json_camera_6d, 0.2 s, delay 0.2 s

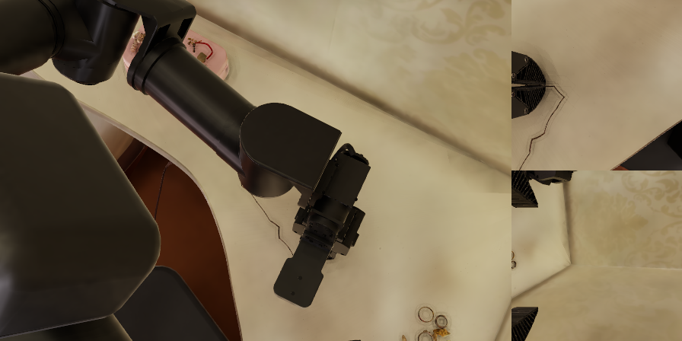R 166 230 725, 66 -55 52, 73 63 -27, 105. L 95 116 962, -1 37 93, -90 -42 16, 1. Camera 954, 0 -37 -93
{"right": {"position": [0.166, 0.230, 0.725], "rotation": [0.177, -0.553, -0.814, 0.730, 0.629, -0.268], "gripper": 0.105}, "left": {"position": [0.095, 0.116, 0.962], "rotation": [-0.444, 0.832, -0.333, -0.896, -0.415, 0.157], "gripper": 0.001}}

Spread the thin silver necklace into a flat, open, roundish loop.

{"right": {"position": [0.166, 0.230, 0.725], "rotation": [0.177, -0.553, -0.814, 0.730, 0.629, -0.268], "gripper": 0.105}, "left": {"position": [0.124, 0.124, 0.957], "rotation": [-0.347, 0.871, -0.348, -0.938, -0.323, 0.127], "gripper": 0.000}}
